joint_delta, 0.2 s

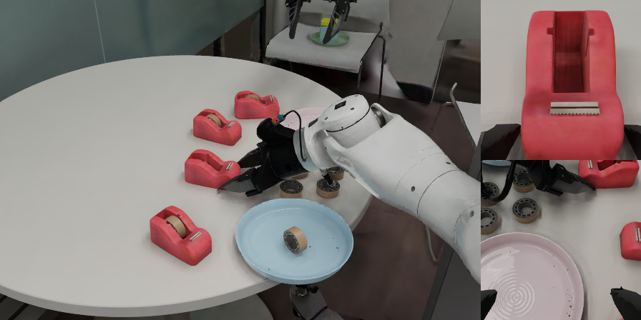R joints -75 -17 76 -98 25 14 81, 365 -251 201, 5 66 -75, 100 -9 0, 59. L joints 88 -77 -42 -96 -35 19 51, 447 16 14, 84 0 -54, 0 -100 0, 56. Camera 192 712 562, 26 -78 -57, -95 -32 0

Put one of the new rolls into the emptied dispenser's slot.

R443502516464525506439498 L525512501433501531532499
